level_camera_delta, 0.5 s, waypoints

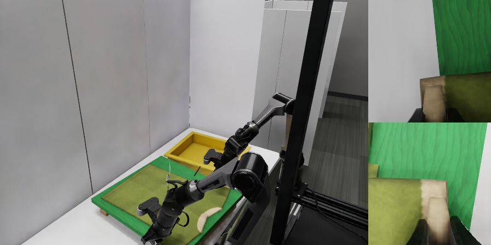R 136 770 1037, -29 93 23, 47 -8 88, 11. L -94 772 712, -30 93 21, 70 6 71, 12. Camera 866, 0 43 90, 100 0 0

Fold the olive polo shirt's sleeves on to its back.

R500490500500499500489 L502490500501499499488
